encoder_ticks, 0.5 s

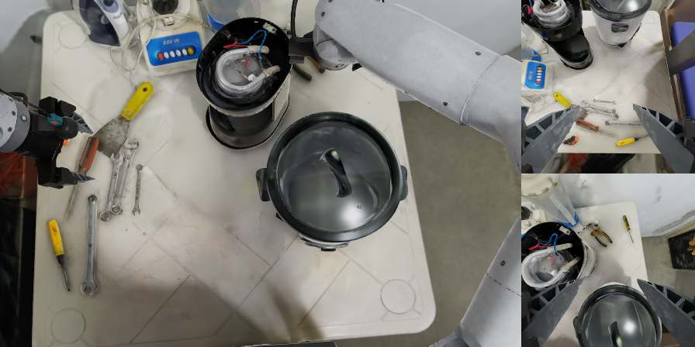R joints 26 -63 -37 -82 176 30 -58, 536 -136 318, 27 -6 -96, -14 -99 2, 82. L joints 134 38 -104 -89 -60 -5 -57, 405 288 281, 3 -43 -90, -100 -5 -1, 82. Camera 95 10 1150, 29 -2 -96, -6 -100 0
2344,1336,1622,1116,4049,2390,1391,82,3567,2476,870,1039,1370,1995,1403,82

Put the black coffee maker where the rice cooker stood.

2115,1188,1883,1330,4060,2133,1149,83,3598,2421,856,1209,1370,1897,1273,83
